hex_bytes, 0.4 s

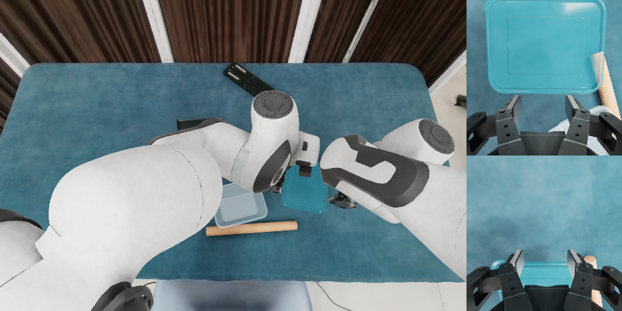R 263 763 251, -21 98 5, -22 0 -97, 53. L 124 766 286, 17 98 -4, -22 0 -98, 53. Camera 868, 0 91 41, 100 0 0

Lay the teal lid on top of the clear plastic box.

6038B78608008008005EC60A8BD78C7F58007F95EC
